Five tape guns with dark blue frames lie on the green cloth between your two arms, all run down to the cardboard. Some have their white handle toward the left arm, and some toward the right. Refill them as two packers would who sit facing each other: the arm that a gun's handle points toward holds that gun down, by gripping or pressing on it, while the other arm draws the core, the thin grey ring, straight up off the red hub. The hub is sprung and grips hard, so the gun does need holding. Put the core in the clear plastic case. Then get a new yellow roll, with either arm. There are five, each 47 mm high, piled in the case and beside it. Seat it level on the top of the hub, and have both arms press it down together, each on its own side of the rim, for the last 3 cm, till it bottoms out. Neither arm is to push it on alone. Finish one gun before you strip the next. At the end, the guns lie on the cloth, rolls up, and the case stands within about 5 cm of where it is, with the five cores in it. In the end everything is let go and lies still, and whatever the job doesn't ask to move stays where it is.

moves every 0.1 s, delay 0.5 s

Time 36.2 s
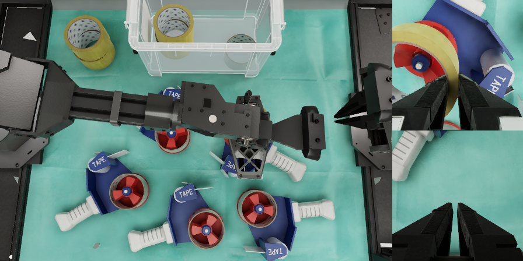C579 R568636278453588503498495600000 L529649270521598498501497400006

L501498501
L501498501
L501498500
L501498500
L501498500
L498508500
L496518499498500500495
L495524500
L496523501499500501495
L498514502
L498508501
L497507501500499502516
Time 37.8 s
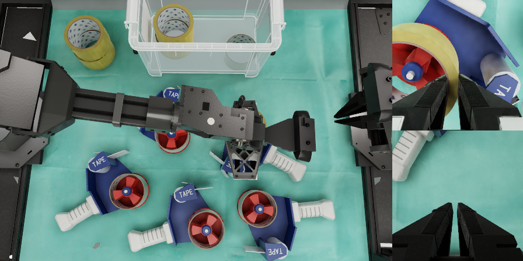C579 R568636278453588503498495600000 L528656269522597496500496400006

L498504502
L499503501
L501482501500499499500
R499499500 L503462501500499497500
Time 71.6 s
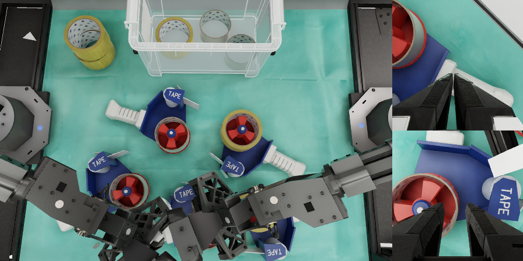C579 R500650227455588486461495592016 L483652217537584460429498430000

R501502502 L498502500
R501501502
hold
hold
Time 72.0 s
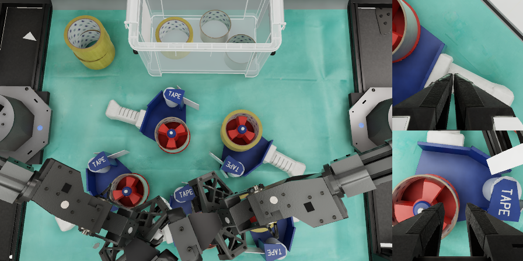C579 R500650227455588486462496592016 L481657217534585461429497430000

hold
hold
R501513501501500499500 L500509501
R503528503501500498500 L499518501500500501500
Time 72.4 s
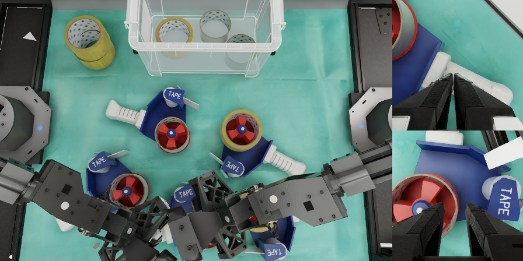C579 R500650227455588486462496592016 L481657217534586461429497430000

R503533503 L499520502
R502531502 L499516502
R500523501 L500510501
R500519500 L500507501
R501514500 L499506502
R503512500 L497507503
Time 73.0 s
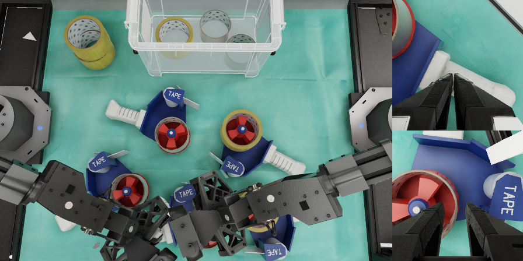C579 R501656228456589486462496592016 L480661217533586461429496430000

R504510499501500498484 L495509503
R504509499501500498484 L493512505
R503506500501499498495 L493512504
R503506501 L493511504
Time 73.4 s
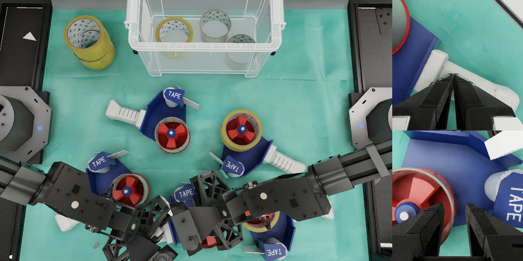C579 R500662228456589486462496592016 L480664217534586461429496430000

R500497499500500499500 L494511504
R496487497499501501500 L494511504
R494481497 L493511504
R494476496 L493511504
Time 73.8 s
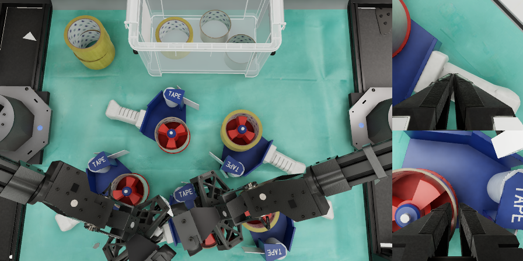C579 R500663228455588486462495592002 L481664217536585460429497430000

R493470496 L493510504
R493464496499500503499 L493511504501501502500
R492457495498500505499 L493511504502501503500
R492451495497500506499 L492511504502501503500
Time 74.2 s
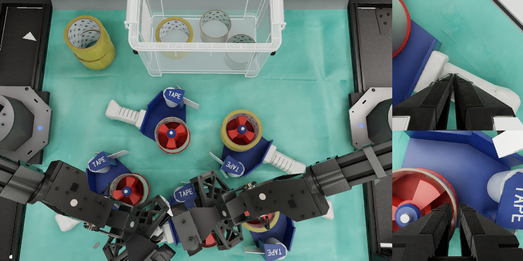C579 R500663228457589486461495592002 L481664217536584460429497429000

R491443495497500507499 L492512504502501504500
R491438495497500507500 L492512503502501504500
R494439506497497506500 L496500501501501503500
R498443518497494505500 L500488499
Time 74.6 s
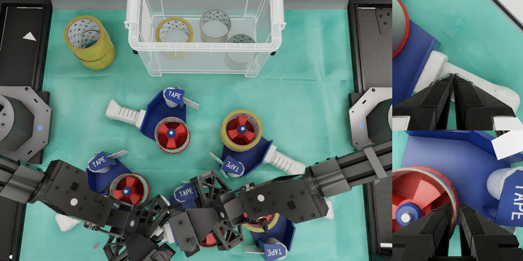C579 R501662229460591488461495592002 L481664217537584460429498430000

R502457537498490502500 L501480500501500502500
R504463549499487501500 L505471500500498500500
R505464560499484500500 L506469502499495497500
R507464564499482500500 L505471504499493496500
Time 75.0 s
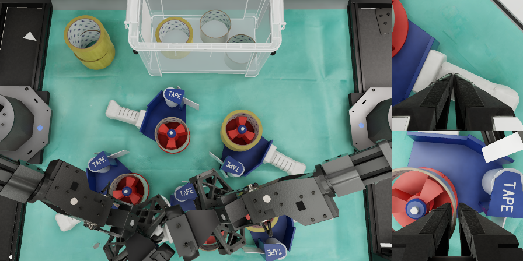C579 R501652229460591488461495592002 L481664217537584460429498430000

R508466569498481498500 L505473506498490496500
R508467571498480498500 L503475507498489496500
R508465573499478498500 L502476509498488496500
R508465573500477499500 L502478510499488496500
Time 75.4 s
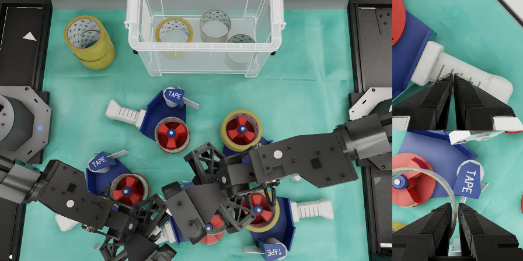C579 R502639241461590481446494584002 L479661218533587462431495428000

R508468574500477498500 L502478510499488496500
R509470574500477497500 L501479510500488496500
R510473574500477498500 L501479511500488496500
R510475575500476498500 L501480511500488496500
